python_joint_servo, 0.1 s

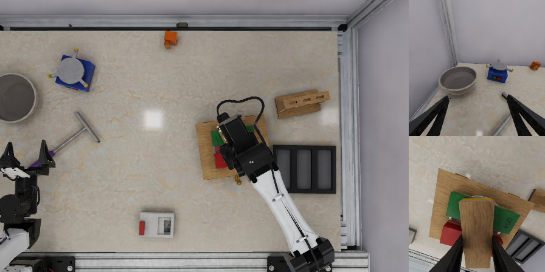R joints 30 116 107 -71 0 1, 375 -192 140, 15 8 -99, 48 -88 0, 44. L joints -2 90 14 70 -6 -3, 379 402 133, 99 6 -11, 7 -100 5, 95. Camera 355 -94 1230, 5 -1 -100, 0 -100 1
right.servo_j([0.517, 2.022, 1.871, -1.241, 0.006, 0.012])
right.gripper.move(0.044)
left.servo_j([-0.040, 1.576, 0.248, 1.215, -0.105, -0.059])
left.gripper.move(0.095)

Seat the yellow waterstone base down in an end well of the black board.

right.servo_j([0.521, 2.016, 1.958, -1.330, -0.006, -0.016])
right.gripper.move(0.000)
left.servo_j([-0.103, 1.465, 0.211, 1.129, -0.056, -0.163])
left.gripper.move(0.090)
